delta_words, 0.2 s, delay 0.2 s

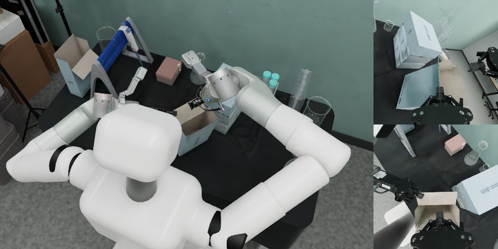R 32 947 710, -28 87 41, 83 0 56, 0. L -46 1020 722, 91 38 16, 39 -71 -59, 1. Camera 1255, 0 83 55, 100 0 0

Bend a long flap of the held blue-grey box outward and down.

R tipaway 0 L left 15 down 8 away 21 tipaway 0 close 1
